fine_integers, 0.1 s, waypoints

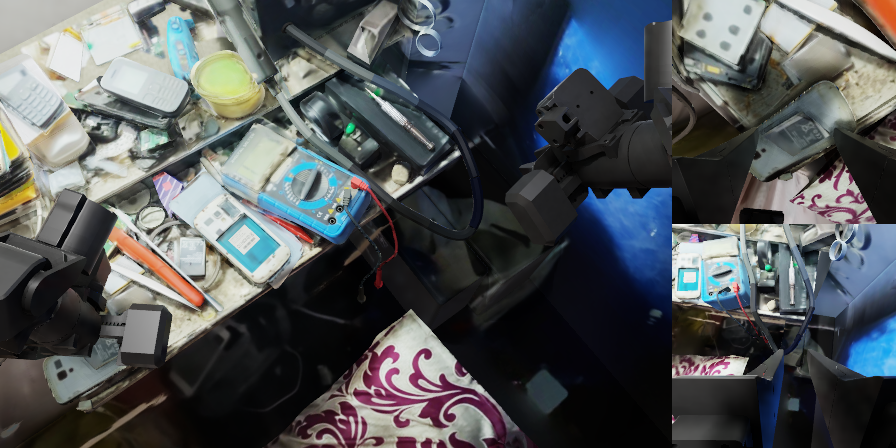R 421 -155 164, 30 47 -83, 83 -56 -1, 21. L 175 284 29, 0 1 -100, 12 -99 -1, 69. Camera 61 -9 785, 38 7 -92, 18 -98 0
42091,-15497,16410,-24419,-12892,-7339,2143,17502,28381,2938,-31309,-1866,-2,6893

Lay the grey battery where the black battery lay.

42095,-15575,16378,-24469,-12979,-7275,2183,17566,28369,3707,-31255,-1899,14,6996
